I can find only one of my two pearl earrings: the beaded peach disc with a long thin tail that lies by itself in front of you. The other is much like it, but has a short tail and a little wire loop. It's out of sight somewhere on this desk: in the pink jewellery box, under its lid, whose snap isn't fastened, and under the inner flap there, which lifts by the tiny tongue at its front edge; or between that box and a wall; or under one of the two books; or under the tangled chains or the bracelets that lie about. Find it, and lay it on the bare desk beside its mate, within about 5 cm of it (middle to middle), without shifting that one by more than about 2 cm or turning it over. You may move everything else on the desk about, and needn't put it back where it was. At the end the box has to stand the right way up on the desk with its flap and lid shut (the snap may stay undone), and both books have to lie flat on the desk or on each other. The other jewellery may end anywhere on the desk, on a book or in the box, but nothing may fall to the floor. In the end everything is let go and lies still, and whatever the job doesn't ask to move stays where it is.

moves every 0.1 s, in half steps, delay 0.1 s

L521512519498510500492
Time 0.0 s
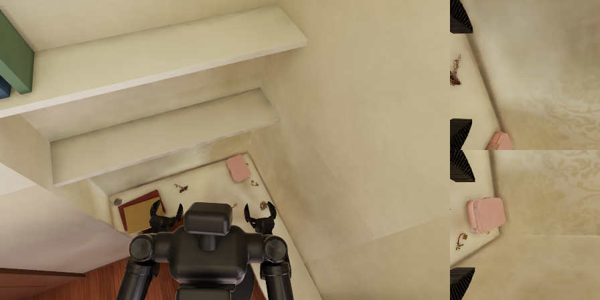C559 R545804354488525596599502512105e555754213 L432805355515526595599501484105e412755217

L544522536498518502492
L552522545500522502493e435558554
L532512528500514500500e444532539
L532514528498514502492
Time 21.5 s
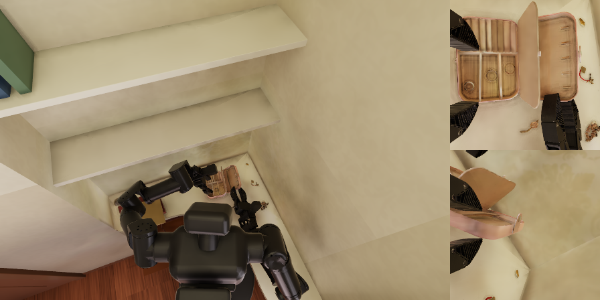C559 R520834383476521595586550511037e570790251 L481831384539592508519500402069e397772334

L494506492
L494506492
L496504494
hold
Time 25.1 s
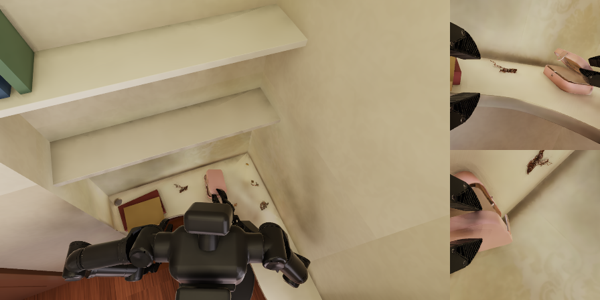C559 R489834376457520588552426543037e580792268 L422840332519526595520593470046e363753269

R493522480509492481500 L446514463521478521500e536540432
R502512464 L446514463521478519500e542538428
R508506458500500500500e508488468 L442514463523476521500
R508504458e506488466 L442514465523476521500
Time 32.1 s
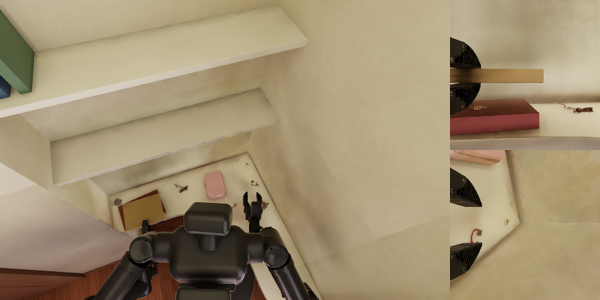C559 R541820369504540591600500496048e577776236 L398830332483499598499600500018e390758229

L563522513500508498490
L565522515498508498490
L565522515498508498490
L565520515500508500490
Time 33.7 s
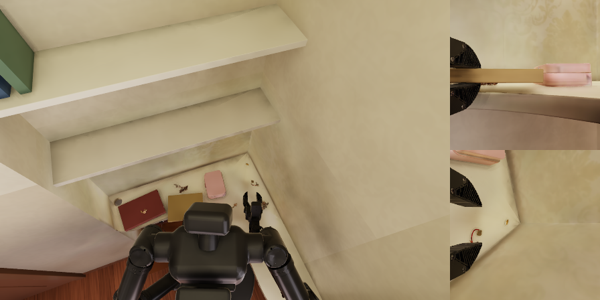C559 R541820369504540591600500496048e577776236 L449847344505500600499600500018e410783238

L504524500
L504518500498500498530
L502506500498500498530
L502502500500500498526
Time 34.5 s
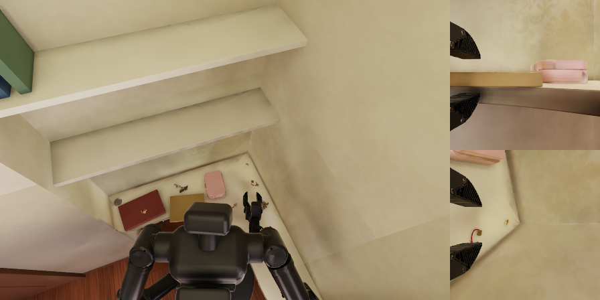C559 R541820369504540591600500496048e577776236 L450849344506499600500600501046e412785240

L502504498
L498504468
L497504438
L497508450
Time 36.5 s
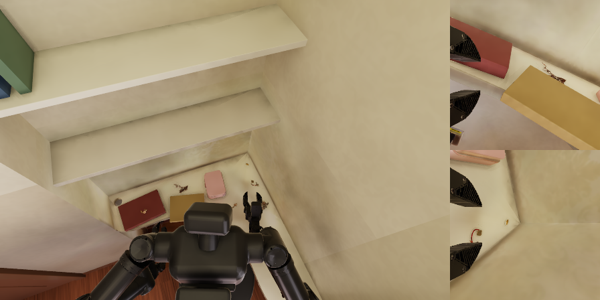C559 R541820369504540591600500496048e577776236 L410844330491544589558575469039e384750230

L451476515488498469500
L455476518490500468500
L459474522492502468500
L457476522492504466500
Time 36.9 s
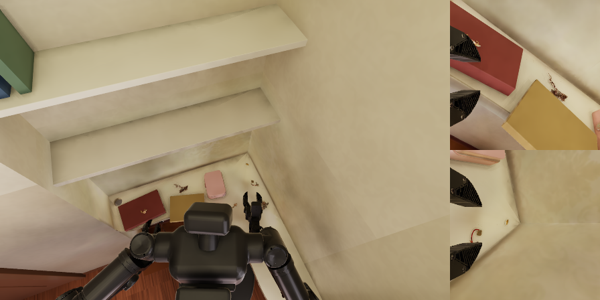C559 R541820369504540591600500496048e577776236 L402840333501551586574558465039e377740233

L457474522494504466500
L457476522494502466500
L459478522492502466500
L461476524492504466500
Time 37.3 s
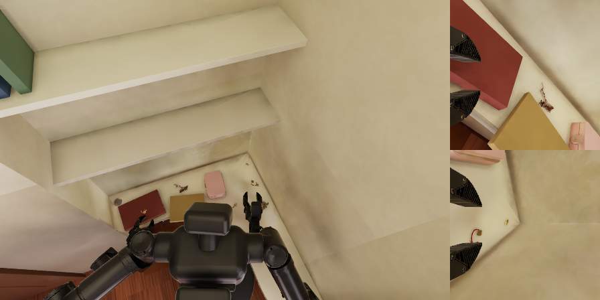C559 R541820369504540591600500496048e577776236 L395836337518553583586533461039e373734238

L461476524494504466500
L463482522494502468500
L467488520495502474500
L479492515495502484500
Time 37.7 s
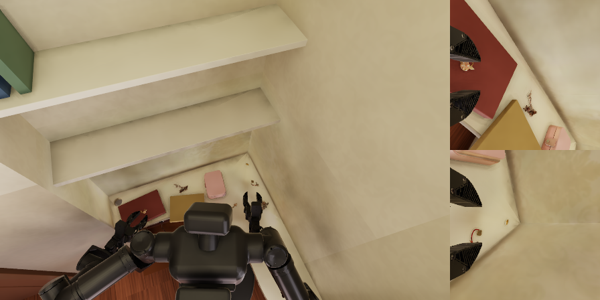C559 R541820369504540591600500496048e577776236 L388831342533551579590508458039e369732242

L491504513498500492500
L498514508
L502516506
L502512508
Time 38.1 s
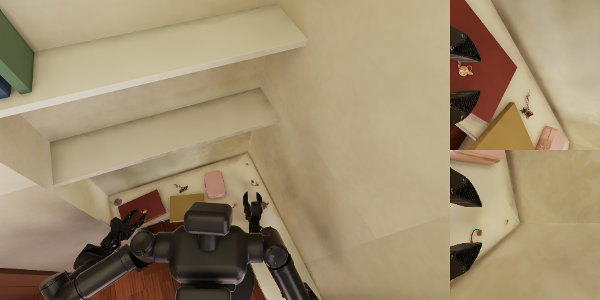C559 R541820369504540591600500496048e577776236 L386832344536550578591502457039e367734245

L502512508500500498500
L502512508
L502512508
L500506506
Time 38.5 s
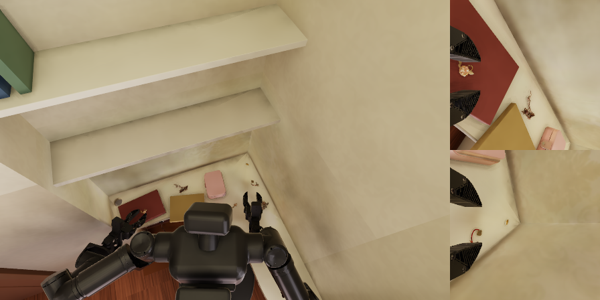C559 R541820369504540591600500496048e577776236 L387835345536550578591501457039e367736247

hold
hold
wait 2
L500508508500510498500
L503516514500518498500
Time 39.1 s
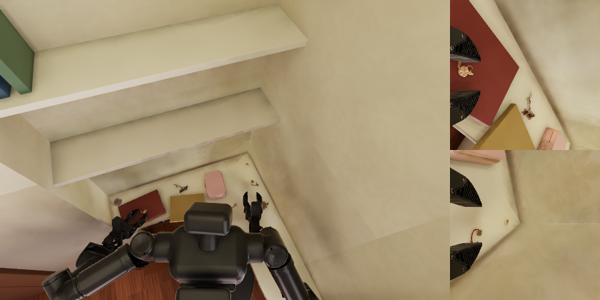C559 R541820369504540591600500496048e577776236 L387836346538550578590500456039e366737248

L499518520500520500495
L501518518500520500495
L499516516500518500494
L499518514500516500500
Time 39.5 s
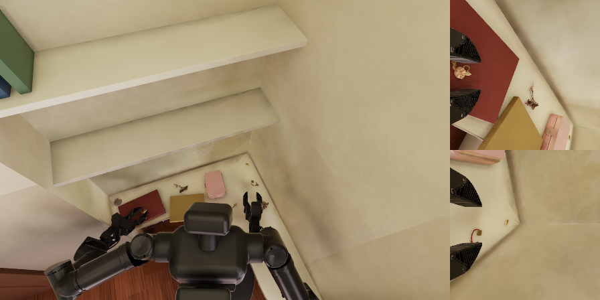C559 R541820369504540591600500496048e577776236 L388839349549550571583499444035e363741255

L498516508500508500500
L496514502
L498514496
L498512498
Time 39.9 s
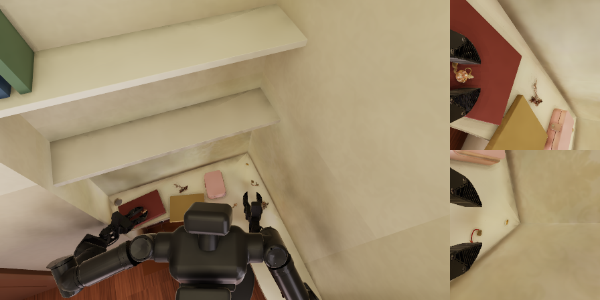C559 R541820369504540591600500496048e577776236 L387842350553550569579499439032e363744259

L500510496500500500468
L498508494498500502468
L496508494498500502477
L496508494498500502484
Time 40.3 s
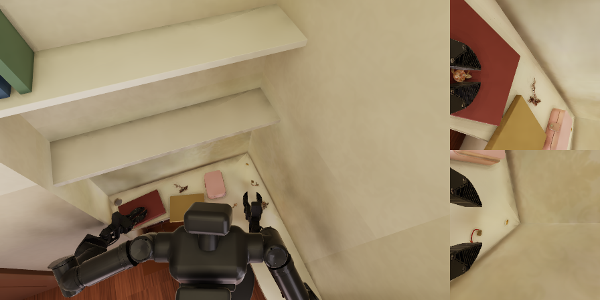C559 R541820369504540591600500496048e577776236 L387842351553548569579500439016e363746260

L498510492498500502484
L498510492498500500485
L498496494
L500482496
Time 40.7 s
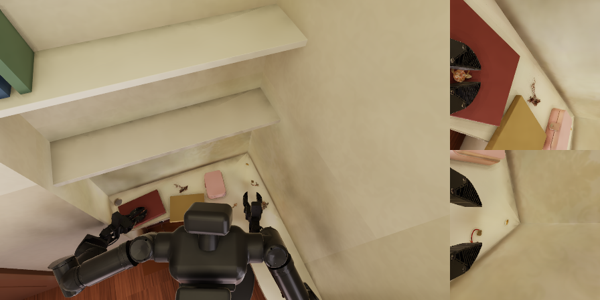C559 R541820369504540591600500496048e577776236 L387842350553549569579500439016e363744259

L502460498
L502444500
L498464498
L498488498
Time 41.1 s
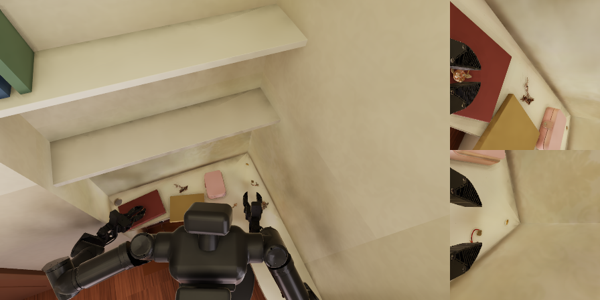C559 R541820369504540591600500496048e577776236 L387834351553549569579500439016e362739257

hold
hold
hold
L530494496502500494490
L560488497503500488490
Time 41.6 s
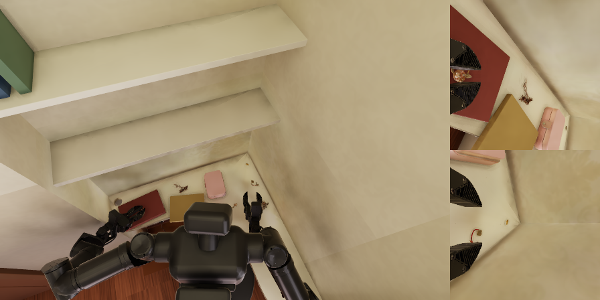C559 R541820369504540591600500496048e577776236 L389833350554548569579499439016e363739256

L574486498505500486490
L548490499504500492490
L548490497503502490490
L562486499505500488490
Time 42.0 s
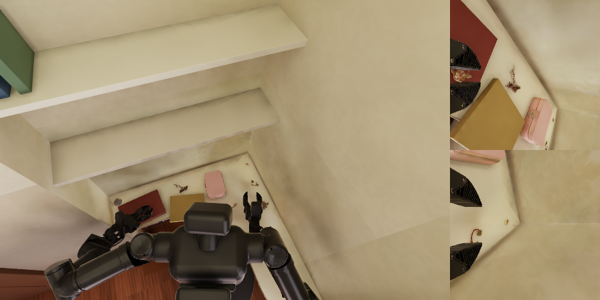C559 R541820369504540591600500496048e577776236 L401831350558542570579494439016e364740254

L574484498507500486490
L550488497505502490490
L548490499503500490490
L562486499505500488490
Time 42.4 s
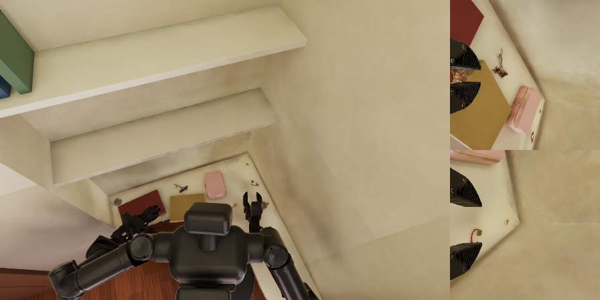C559 R541820369504540591600500496048e577776236 L412829350560534572579490439016e365743254

L576482496507502484490
L546488500505500490490
L546490502505500490490
L562486501505500488490
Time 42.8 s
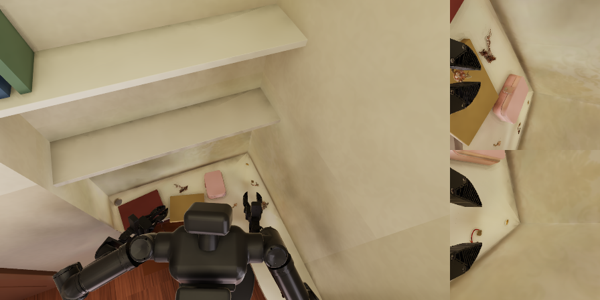C559 R541820369504540591600500496048e577776236 L423826349563527573577485438016e366747252

L576484498505502486490
L548490499504502492490
L546492502504502494490
L562492501504502492490
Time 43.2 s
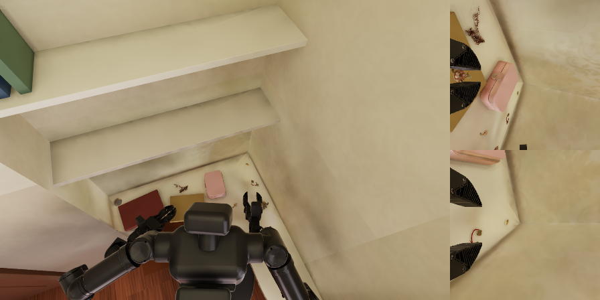C559 R541820369504540591600500496048e577776236 L435824349566520573575482437016e370754250

L574490500505502490490
L546494502504502494490
L546498504502504498490
L562500503502506498490
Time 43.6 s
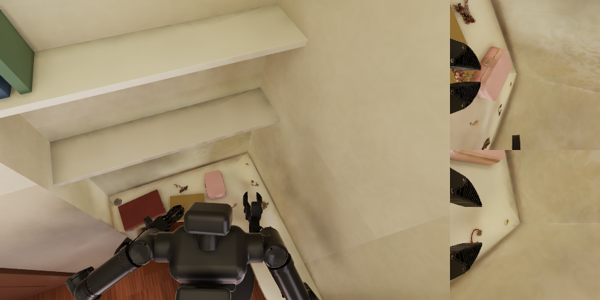C559 R541820369504540591600500496048e577776236 L447823349568516572573480435016e373760249

L574496502504506496490
L544496502
L544498504502504500490
L562506505500508502490
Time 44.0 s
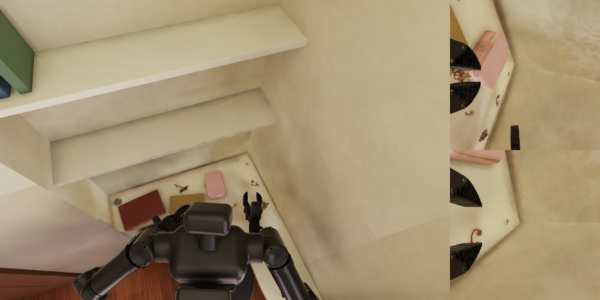C559 R541820369504540591600500496048e577776236 L457823349570514570571480433016e376765249

L574502504500510502490
L572504506500510506490
L572508506500510508490e524536509
L572508506502512508490e529540511
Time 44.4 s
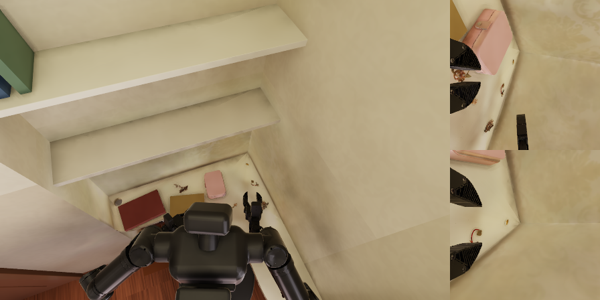C559 R541820369504540591600500496048e577776236 L471826350574517565567482428016e380771251

L544502506502508502490
L542506506500508506490
L558518505499512512490
L573514508501514514490
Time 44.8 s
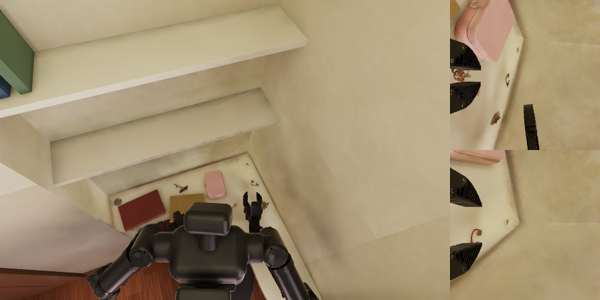C559 R541820369504540591600500496048e577776236 L484829350578523558562486423016e384778254

L546506508500508508490
L544506508500508508490
L558520507499514516490
L571516510499516516490
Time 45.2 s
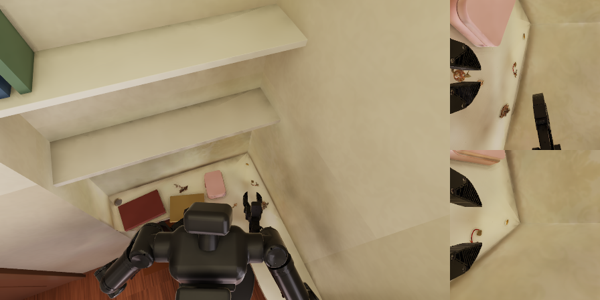C559 R541820369504540591600500496048e577776236 L493832351580530552557489419016e387783259

L544506508501510510490
L546508506501510510490
L558522507499514516490
L571516510499516516490
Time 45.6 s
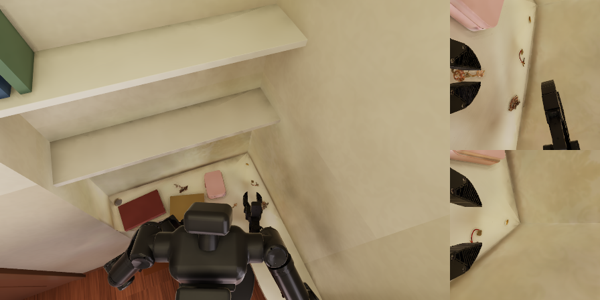C559 R541820369504540591600500496048e577776236 L506837352581540543550494413016e394790267

L546508508501510510490
L546510508501510510490
L556526505497514516490
L569520510499516516490
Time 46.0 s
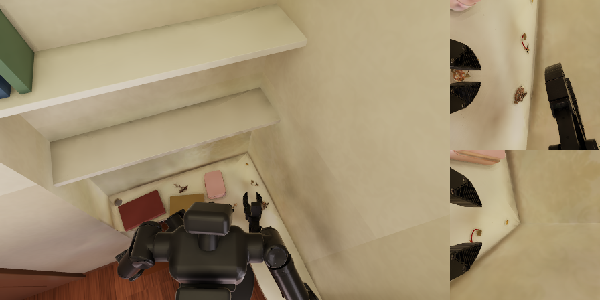C559 R541820369504540591600500496048e577776236 L515840353580548537543497410015e400795275

L557530509501512512490
L544542506500506506490
L522540501
L508526500
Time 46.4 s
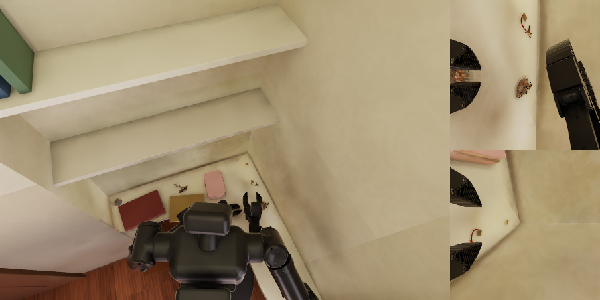C559 R541820369504540591600500496048e577776236 L525847354579553531537499407015e409800283

L500514504502500502514
L500504502502500502512
L500502502500500500510
hold
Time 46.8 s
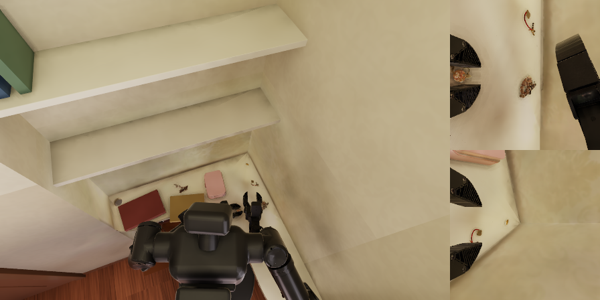C559 R541820369504540591600500496048e577776236 L526850354579554531537499407024e410800284

hold
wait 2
L500474500
L498450500
L494434498502500500520
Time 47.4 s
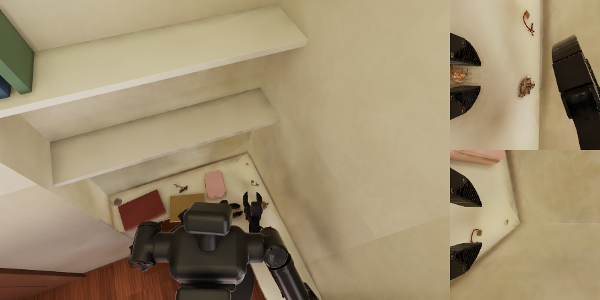C559 R541820369504540591600500496048e577776236 L526847354578554531537499407026e410800284

L486434497502500500520
L484432495500500498538
L480432493500500500529
L488460495502500500519
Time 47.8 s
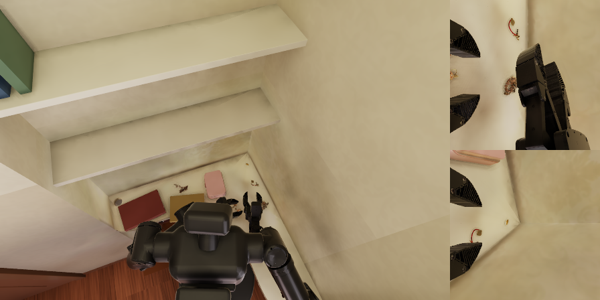C559 R541820369504540591600500496048e577776236 L523833353578554531537499407057e408799284

L498486498502500498507e502500492
hold
hold
hold
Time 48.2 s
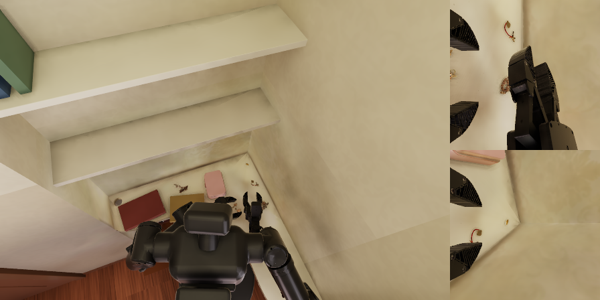C559 R541820369504540591600500496048e577776236 L522830353579553531537500407069e407799283

hold
hold
hold
hold
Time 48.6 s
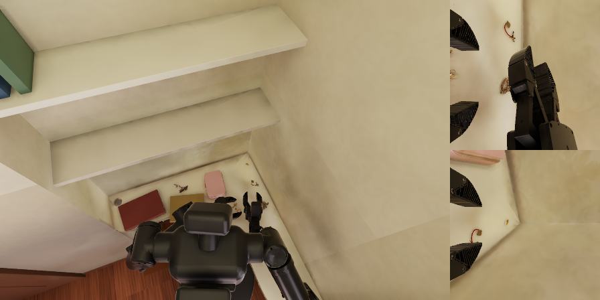C559 R541820369504540591600500496048e577776236 L522830353579553531537500407069e407799283

hold
hold
hold
hold
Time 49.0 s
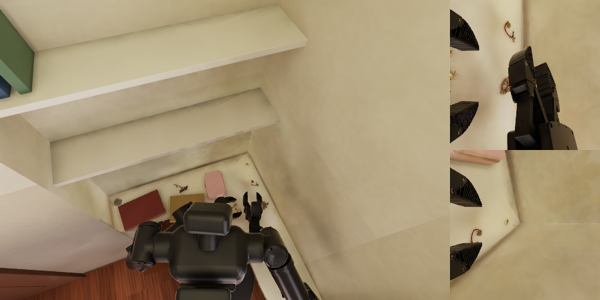C559 R541820369504540591600500496048e577776236 L522830353579553531537500407069e407799283

hold
hold
hold
hold
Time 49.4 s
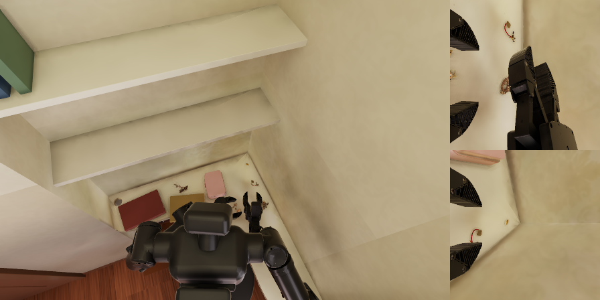C559 R541820369504540591600500496048e577776236 L522830353579553531537500407069e407799283

done
